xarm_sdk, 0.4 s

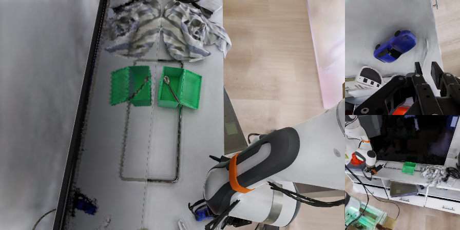R 424 229 46, 9 54 -83, -98 19 1, 20. Camera 576 217 828, 8 -34 -94, -97 -23 1
arm.set_servo_cartesian([423.9, 229.0, 45.9, 179.0, 33.4, -101.3])
arm.set_gripper_position(196)

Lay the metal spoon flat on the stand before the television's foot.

arm.set_servo_cartesian([443.5, 175.9, 93.7, 170.2, 30.5, -128.2])
arm.set_gripper_position(197)
